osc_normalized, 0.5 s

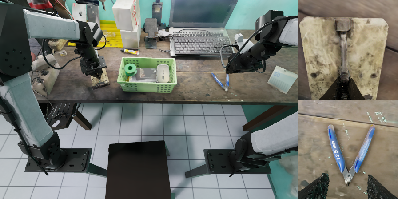R 342 -355 95, 32 3 -95, 10 -100 0, 45. L 371 238 20, 7 3 -100, 36 -93 -1, 9. Camera -79 -7 551, 52 1 -86, 1 -100 0

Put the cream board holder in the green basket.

[0.000, 0.000, 0.000, 0.000, 0.000, 0.000, 0.05, -0.001, -0.041, 0.553, 0.004, 0.011, -0.132, 1.00]
